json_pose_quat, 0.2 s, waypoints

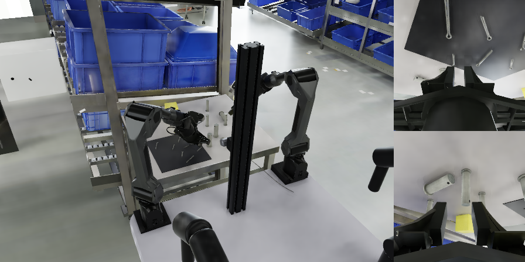R 356 -209 86, 46 43 -78, -72 70 -4, 31. L 242 21 35, 33 -44 -84, 80 60 0, 16. Camera -811 448 870, 77 -31 -56, -38 -93 0
{"right": {"position": [0.356, -0.209, 0.086], "rotation": [0.314, -0.373, 0.866, 0.112], "gripper": 0.031}, "left": {"position": [0.242, 0.021, 0.035], "rotation": [0.256, 0.429, 0.856, -0.129], "gripper": 0.016}}

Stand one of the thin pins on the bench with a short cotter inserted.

{"right": {"position": [0.351, -0.201, 0.097], "rotation": [0.318, -0.378, 0.859, 0.133], "gripper": 0.030}, "left": {"position": [0.240, 0.008, 0.050], "rotation": [0.260, 0.433, 0.851, -0.143]}}
